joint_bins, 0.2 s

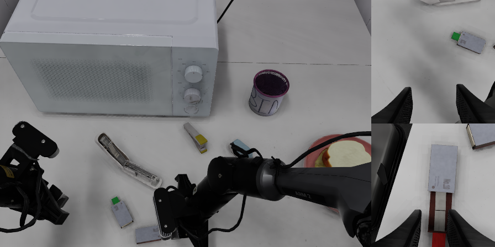R joints 46 111 -58 37 33 -89, 199 14 35, -12 41 -90, 97 25 -2, 26. L joints -12 67 -38 -10 48 30, 222 236 156, 29 -19 -94, -56 -83 -1, 43. Camera 5 6 708, 56 -1 -83, 1 -100 2

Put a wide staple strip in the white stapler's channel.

127 128 128 129 129 129 69 128 128 128 128 128 128 114
